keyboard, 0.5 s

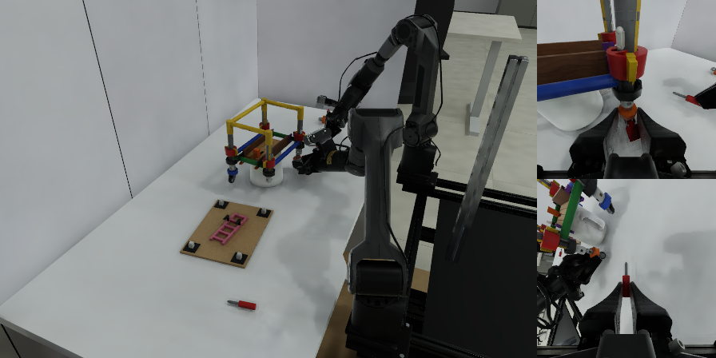R 174 600 1136, -54 68 -50, 1 60 80, 11. L 94 607 1025, -62 41 67, 73 0 68, 29. Camera 643, 0 55 84, 100 0 0

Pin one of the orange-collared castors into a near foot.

R> x11 L> d3 s2 x11
